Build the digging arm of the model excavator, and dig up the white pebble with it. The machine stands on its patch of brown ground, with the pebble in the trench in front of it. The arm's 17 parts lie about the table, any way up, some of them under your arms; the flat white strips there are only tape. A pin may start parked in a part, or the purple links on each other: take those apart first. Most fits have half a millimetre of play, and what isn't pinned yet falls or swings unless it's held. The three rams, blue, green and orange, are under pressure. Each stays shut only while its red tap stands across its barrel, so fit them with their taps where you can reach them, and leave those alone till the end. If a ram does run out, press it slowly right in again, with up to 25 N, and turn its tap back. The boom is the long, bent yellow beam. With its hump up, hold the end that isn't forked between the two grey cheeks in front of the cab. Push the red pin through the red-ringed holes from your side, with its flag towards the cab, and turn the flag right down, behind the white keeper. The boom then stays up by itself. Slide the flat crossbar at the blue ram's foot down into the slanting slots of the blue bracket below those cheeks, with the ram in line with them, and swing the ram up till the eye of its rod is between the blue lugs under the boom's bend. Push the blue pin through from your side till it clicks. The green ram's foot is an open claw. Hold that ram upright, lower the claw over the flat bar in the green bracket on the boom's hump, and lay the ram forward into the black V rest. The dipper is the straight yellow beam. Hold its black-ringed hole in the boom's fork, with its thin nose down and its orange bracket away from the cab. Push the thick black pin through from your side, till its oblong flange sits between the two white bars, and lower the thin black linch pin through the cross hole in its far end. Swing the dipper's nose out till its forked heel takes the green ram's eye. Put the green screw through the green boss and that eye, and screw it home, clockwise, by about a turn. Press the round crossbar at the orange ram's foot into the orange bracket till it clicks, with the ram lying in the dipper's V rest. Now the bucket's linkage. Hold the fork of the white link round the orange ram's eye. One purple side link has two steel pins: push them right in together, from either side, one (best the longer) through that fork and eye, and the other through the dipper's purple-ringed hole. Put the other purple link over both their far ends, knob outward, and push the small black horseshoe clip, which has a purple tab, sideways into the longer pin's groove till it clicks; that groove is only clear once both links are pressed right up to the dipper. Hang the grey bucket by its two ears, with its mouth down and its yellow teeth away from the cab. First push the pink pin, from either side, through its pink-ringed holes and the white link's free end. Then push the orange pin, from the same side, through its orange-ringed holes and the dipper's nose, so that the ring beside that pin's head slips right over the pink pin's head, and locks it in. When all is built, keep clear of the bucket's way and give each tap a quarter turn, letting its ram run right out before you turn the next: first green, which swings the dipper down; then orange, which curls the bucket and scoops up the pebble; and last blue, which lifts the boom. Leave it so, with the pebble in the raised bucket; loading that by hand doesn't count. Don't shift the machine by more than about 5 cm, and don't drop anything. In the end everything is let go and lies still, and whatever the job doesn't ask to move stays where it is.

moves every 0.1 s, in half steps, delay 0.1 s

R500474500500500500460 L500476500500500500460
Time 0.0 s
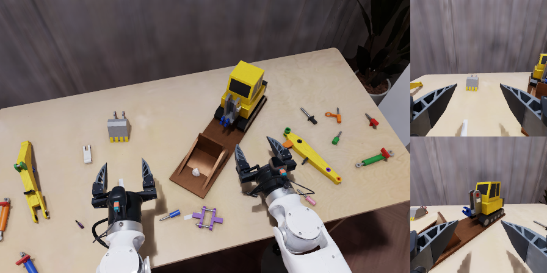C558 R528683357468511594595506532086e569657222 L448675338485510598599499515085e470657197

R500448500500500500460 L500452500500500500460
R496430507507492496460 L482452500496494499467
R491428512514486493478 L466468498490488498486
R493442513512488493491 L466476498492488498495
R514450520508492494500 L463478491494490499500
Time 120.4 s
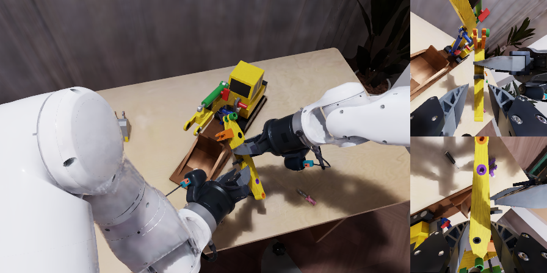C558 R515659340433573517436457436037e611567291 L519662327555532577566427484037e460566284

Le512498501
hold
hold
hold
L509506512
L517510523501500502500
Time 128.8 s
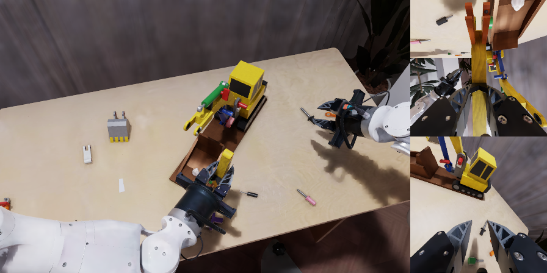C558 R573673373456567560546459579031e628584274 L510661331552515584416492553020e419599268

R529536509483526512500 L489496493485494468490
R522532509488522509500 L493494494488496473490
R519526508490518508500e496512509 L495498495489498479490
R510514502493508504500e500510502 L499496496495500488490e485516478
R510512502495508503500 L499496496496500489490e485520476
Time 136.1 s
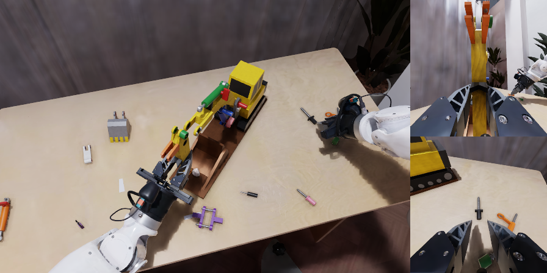C558 R585696383468573560588499548031e617592290 L487661339551474582585499447020e414632235

L502498500
hold
L502498500
L504496501
L504496501
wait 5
R494512509
R490524518498498501500
R486532523
R492532527
R492526519
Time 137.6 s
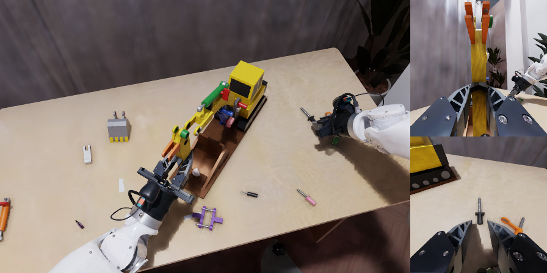C558 R582701386466573559587500549031e613595294 L487661339551474582585499447020e414632235

R494520515
R498510510
R500504502
R502500500500500500470
R502500500500500500470
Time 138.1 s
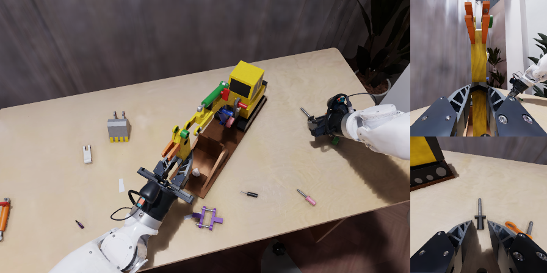C558 R581704389467574559587500549023e609598296 L488661339551474582585499447020e414632235

R502500500500500500485
R500500500500500500490
R500500500500500500490
R500500500500500500490
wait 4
R499482494
R499464487
R499450487
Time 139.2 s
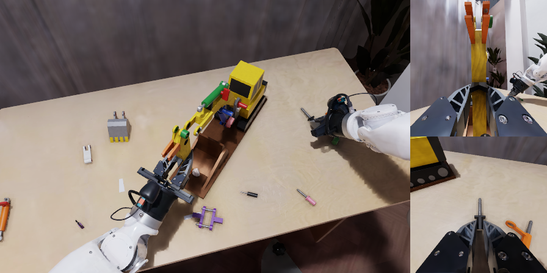C558 R581702388467574559587500549012e610597295 L488661339551474582585499447020e414632235

R497448485
R497468493
R498490500
hold
hold
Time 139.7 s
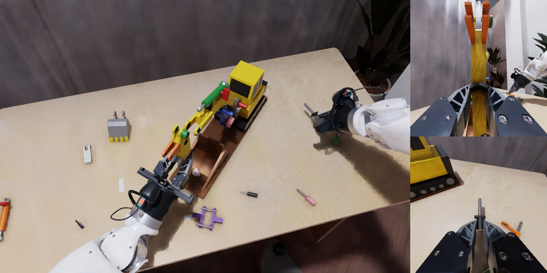C558 R580695386466573559587500549012e616592291 L488661339551474582585499447020e414632235

R485488486497500503490
R468476472495500511490
R459466466494498517490
R459464464493498519490
R457462465493498521490
R457464463491496520490
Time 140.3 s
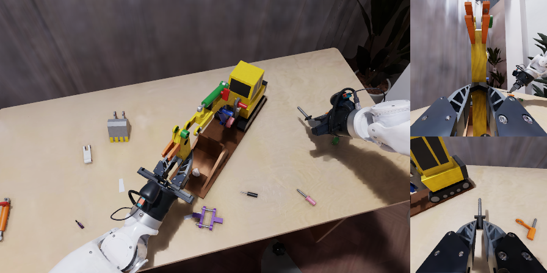C558 R572689377457572554586514550012e620589287 L488661339551474582585499447020e414632235

R457462463491496522490
R459462464490496524490
R462462462490496524490
R462462462488496524490e519506472
R460462460486494525490
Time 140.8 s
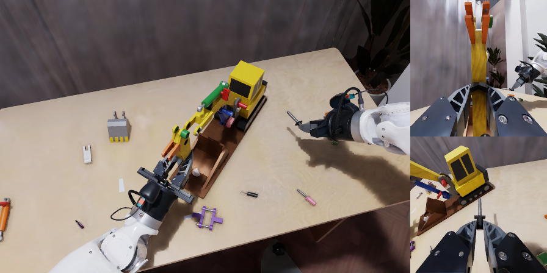C558 R561680367440566545578536550012e625588280 L488661339551474582585499447020e414632235

R460464460486494525490
R462468460484494525490
R462464460483494527490
R464462463483492527490
R462464462482492524490
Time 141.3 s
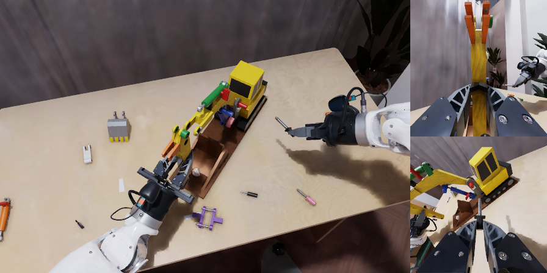C558 R551671356423556531563561547012e627589277 L488661339551474582585499447020e414632235

R464466463482492524490
R460466460481490526490
R462468462478490524490
R462468462478488524490
R459468464478488524490
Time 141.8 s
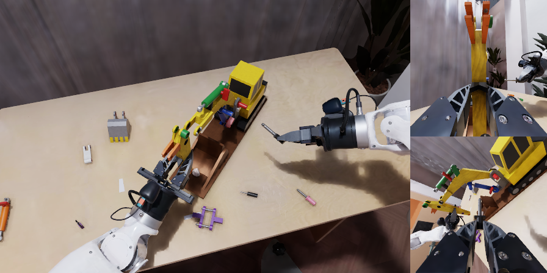C558 R539660344408538512540584537012e626590278 L488661339551474582585499447020e414632235

R459472466477488521490
R456470467477486521490
R456470467477486521490e485518521
R454470469477486519490e482520523
R451470472477486521490
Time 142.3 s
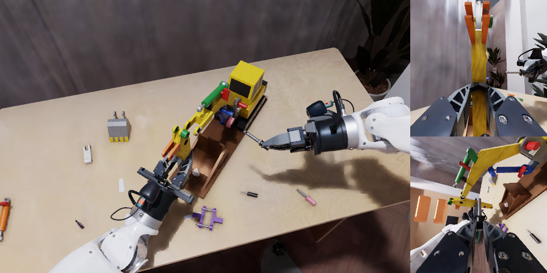C558 R529653335402522496520595522012e622591284 L488661339551474582585499447020e414632235

R448470475477484519490
R451476480480486514490
R469486491490492508490
R475490494490492506490
R470488497488492507490
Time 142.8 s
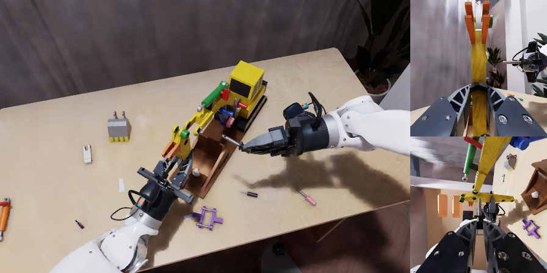C558 R517647330402507482505600508012e616594291 L488661339551474582585499447020e414632235

R468488497490494508490
R476492496493496504490
R481494502
R484496507500498502490
R486498507
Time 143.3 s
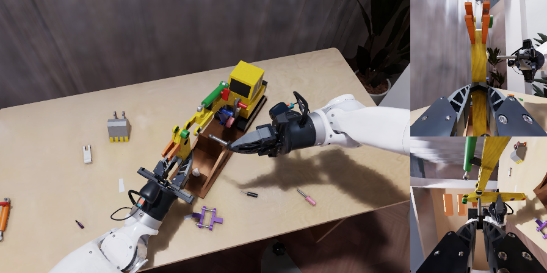C558 R511644330403501478501600501012e611595295 L488661339551474582585499447020e414632235

R486498505498498501490
R486498505
R486498505e482490514
R493498504e487488511
hold
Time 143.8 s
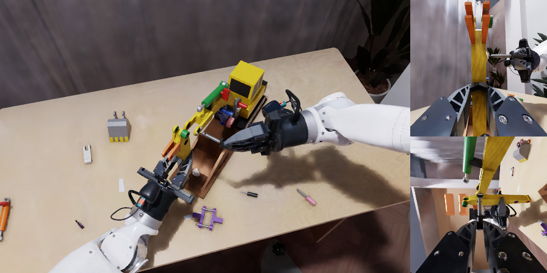C558 R507644331403499476499600500012e608595298 L488661339551474582585499447020e414632236

hold
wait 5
L503500503498498500490
L507500506
L508498508
L504500507
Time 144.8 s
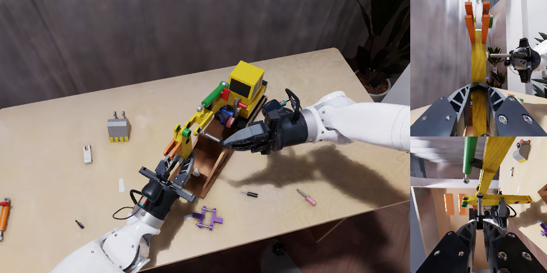C558 R507644331403500476500600500012e607594298 L489661340551474582585499447020e415632236

L500502508e508514492
L498502508e509516488
L499504504
L499504504
L501504504
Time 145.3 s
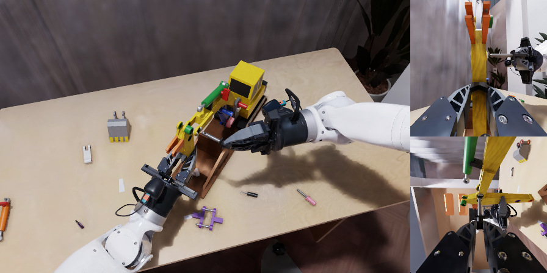C558 R507644331403500476500600500012e607594298 L490660342550474582585499448020e416635235

L499502504
L499500504
L501502506e508512492
L501502506e511514490
L501504506
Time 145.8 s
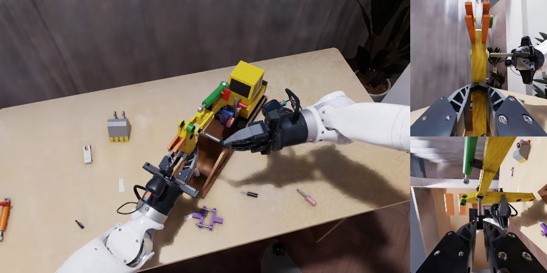C558 R507644331403500476500600500012e607594298 L490660343551474582585499447020e417636235

L502504509
L504502509
L504500511
L503500513
L503502513e513512499
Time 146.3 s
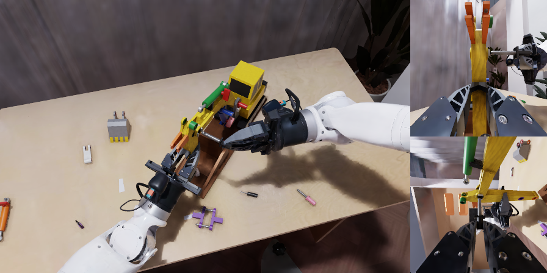C558 R507644331403500476500600500012e607594298 L492660345550474582585499447020e419637235

L504502511e513514497
L500504508
L501504506
L501502506
L501502506
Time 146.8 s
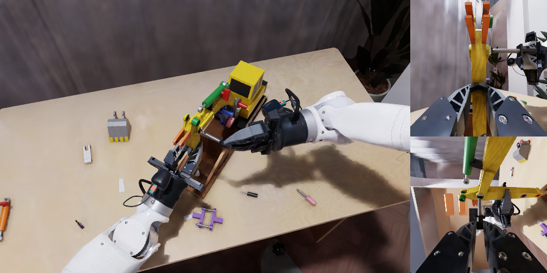C558 R507644331403500476500600500012e607594298 L493660347550474582585499447020e421639236

L497502503
hold
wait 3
R498500501498498500490 L498502500
R493502503497496497490 L499502498500496500490
R493502503
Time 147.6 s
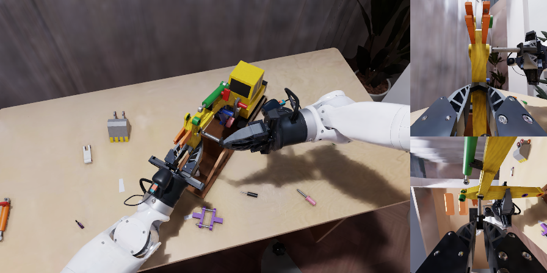C558 R507644331403500476500600499012e607594299 L493661347550474583585499448020e421639236

R495502503
R497502503
R498500501e490488508
R498500501e488486509
R498502501
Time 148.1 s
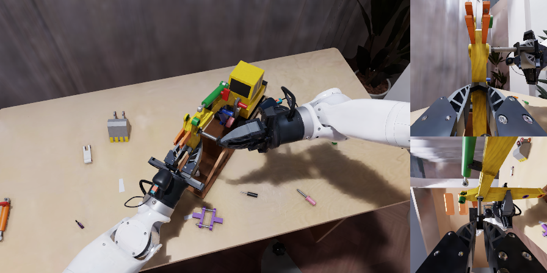C558 R506644332403500475500600499012e605593300 L493661347549474583586499449020e421640235

R496502501 Le506508491
R495500503 Le507510489
R495500503
R495502503
R496502501e488490507 L504500499
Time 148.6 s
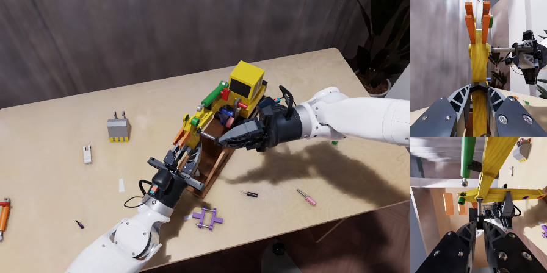C558 R505644333403501475501600499012e603592301 L492661347549474583586499449020e422641234

R496500501e488488507 L504500499
R498500501
R498500501
R495500503
R493500504
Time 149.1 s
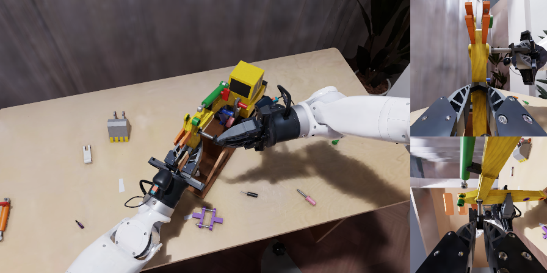C558 R504644333403501475501600499012e601591303 L493661347549474583586499449020e422641234

R491500504
R488500505
R490500506e481490510
R491500504e481490510 Le506508491
R493500503 Le506508491
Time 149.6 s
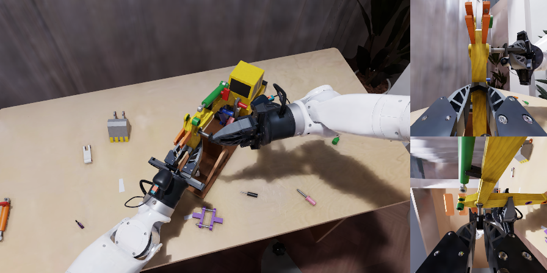C558 R501644335403500475501600499012e598591304 L493661347549474583586499449020e422641234

R495500503
R495500503
R495500503
R495500503
R496500501
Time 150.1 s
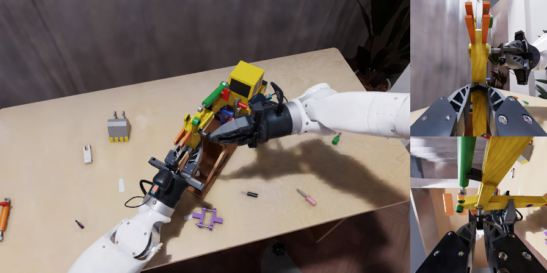C558 R500644335403501475501600499012e596590305 L493661347549474583586499449020e423642233

R496500501e488492505
R495500503e486490507
R495500503
R493500504
R490500506
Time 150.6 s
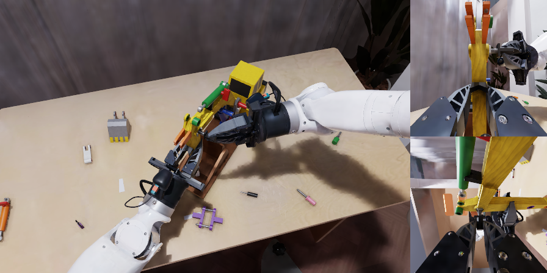C558 R499644336403501475501600499012e594589306 L493661347549474583586499449020e423642233

R490500506
R490500506
R491500504
R493500504 Le506508491
R495500503e486494505 Le506508491
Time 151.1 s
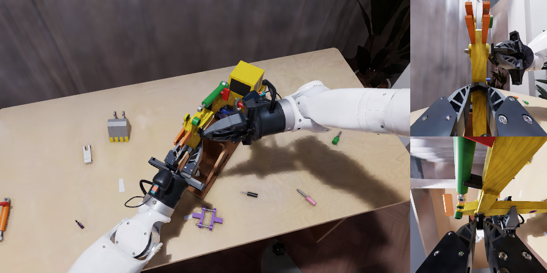C558 R497644337403501475501600499012e592590307 L493661347549474583586499449020e423642233

R495500503e486492505
R495500503
hold
hold
hold
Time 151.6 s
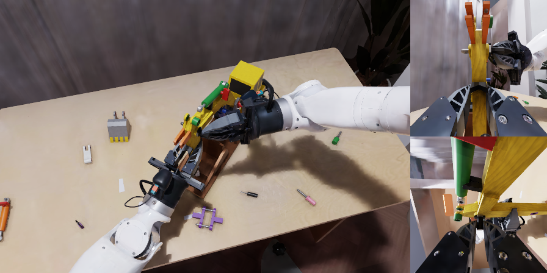C558 R496644338403501475501600499012e590589308 L493661347549474583586499449020e424643232

hold
R500500500500500498514
R500500500500500498514
R500500498500500500510
R501502496
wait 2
L503498505505500495490
L504496509512500493490
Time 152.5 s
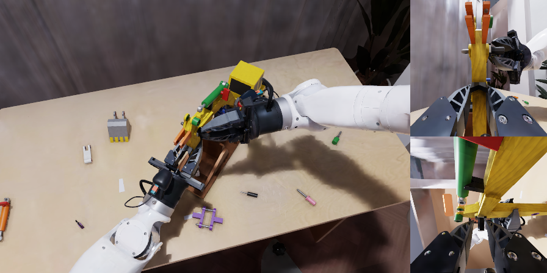C558 R495644338403501475501600499024e590588308 L493661347549473583586499449020e424643232

L504496511514500493490
L502496511514500493490
L500498508507500496490
L497498505e511508496
L497500503e508506494
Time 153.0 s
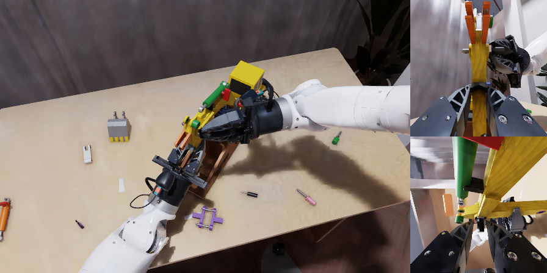C558 R496644338403501475501600499024e590588308 L494660348548463579585499448020e430646236

L496500501
hold
L496500501
L498500501
L497500503
L498500501
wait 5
L498500501500500500514
L498500501500500500514
L498500501500500500511
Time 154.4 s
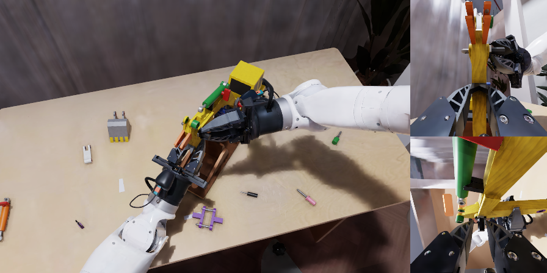C558 R496644338403501475501600499024e590589308 L494660349548463580585499448026e430647235

hold
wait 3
R525500508 L490508481
R548500513 L480518462
R552516514505502489500 L473520450
R545530509509500480500 L474514447e482500444
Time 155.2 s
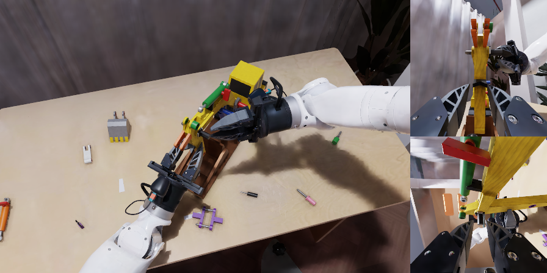C558 R502645339403503475503600499024e592588307 L491662344547462580586499448032e428646231

R535532492512494474500 L471494448496498501500e476492435
R528538478513490470500 L469476449494496501500
R520532466513486472500 L470456452
R516528459513484472500 L476452453
R506514473508488483500 L487468470
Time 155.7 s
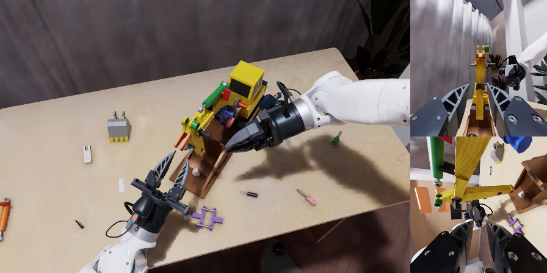C558 R510656334410530469528595512024e596582305 L483657332546465581586498450032e421642218

R505512470510486486500 L489478475502502500500e493490470
R510526457514482477500 L485476470504504499500e494492466
R510526451514478475500 L486484480
R511524453514478475500 L495496495
R512526460516478477500
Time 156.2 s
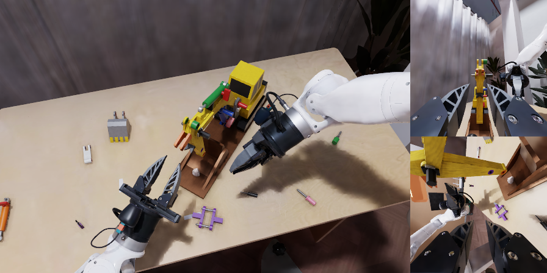C558 R514663323424552460544586527024e595574304 L480651326548463580585499448032e417638211

R513524462518476477500
R514524468520476478500 Le511510488
R514524475519476480500 Le513512487
R515524481519476480500e465466502
R516524485521476480500e463466501
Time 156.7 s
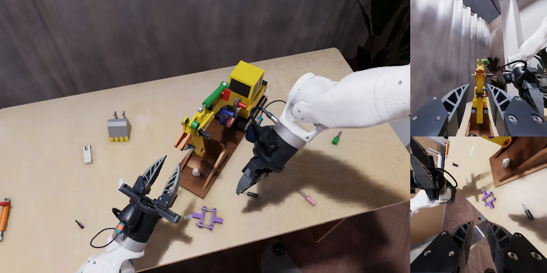C558 R518672315449574457552567553024e589566304 L480651326548463580586499448032e418640210

R518522492523476481500 L504500499
R517522496523478481500 L504500499
R513522505523478483500
R512520509523476483500 Le513510489
R511520515525476483500 Le515512487
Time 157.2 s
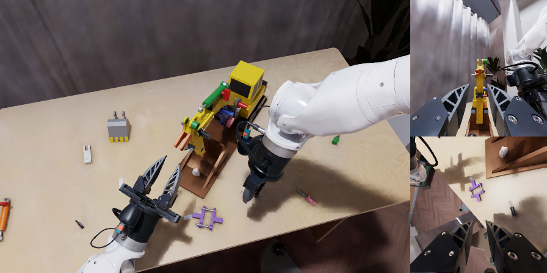C558 R523679315472590467548543576024e581561305 L480651326548463579585499448032e419640210

R508518518526476486500
R505518522526476486500
R504518526524476485500
R503518530524478487500
R501520531524478487500e474506504 Le511508490
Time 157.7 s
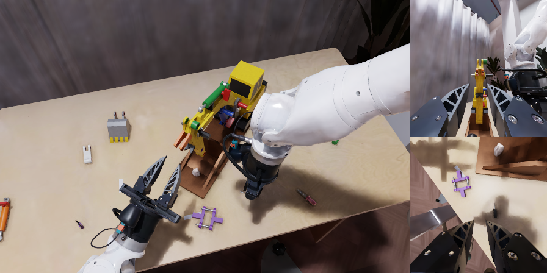C558 R526685322490598486534517592024e572558305 L480651326548463580585499448032e421642208

R500512516514486493500 Le513510489
R498512510509490496500
R502514517512490493500
R501516515510490492500
R502510511505494495500
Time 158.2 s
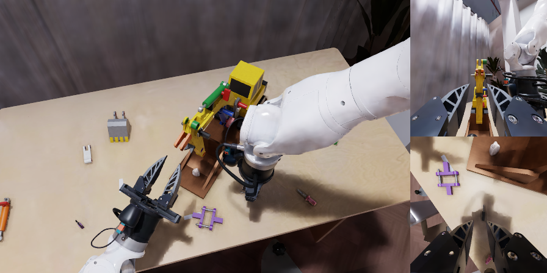C558 R526688326498600496525504597024e568560306 L480651326548463580585499448032e422643207

R501510506
R501512506502498499500 Le512508491
R501514504 Le513510489
R501512504502498499500
R501512504
